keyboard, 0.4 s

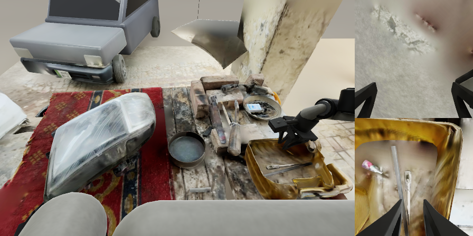R 376 521 366, -22 97 -9, -14 6 99, 25. L -483 762 -64, -33 92 -21, 70 39 59, 89. Base. Camera 661, -1 72 69, 100 1 0

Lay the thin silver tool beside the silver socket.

R> d5 f71 s13 k2 q1 j1 x1
